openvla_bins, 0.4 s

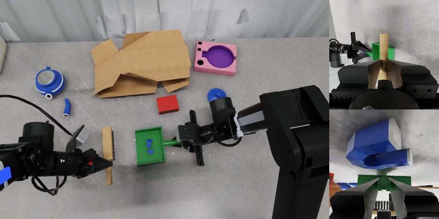R 36 107 738, -82 29 50, 11 93 -35, 17. L -155 150 620, 75 17 64, -65 37 66, 14. Camera 740, 1 -39 -92

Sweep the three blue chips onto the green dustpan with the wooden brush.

130 128 127 126 130 128 128 123 200 128 127 118 138 0
